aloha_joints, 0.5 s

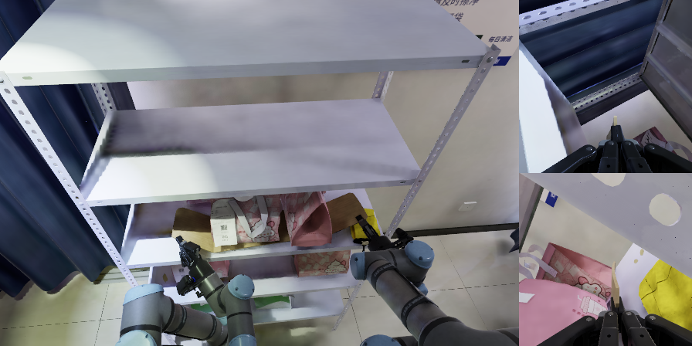R joints -85 -76 -142 -150 -102 237, 457 -368 87, 94 29 -15, 3 -52 -85, 3. L joints 10 56 -138 -249 -34 89, 369 280 74, 74 62 26, 7 -46 89, 2. Camera -213 -3 1062, 67 0 -74, 1 -100 0
[0.167, 0.976, -2.417, -4.347, -0.587, 1.546, 0.03, -1.476, -1.330, -2.480, -2.625, -1.774, 4.143, 0.04]

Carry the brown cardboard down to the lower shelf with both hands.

[0.169, 0.983, -2.417, -4.351, -0.585, 1.550, 0.18, -1.472, -1.331, -2.477, -2.633, -1.768, 4.144, 0.19]
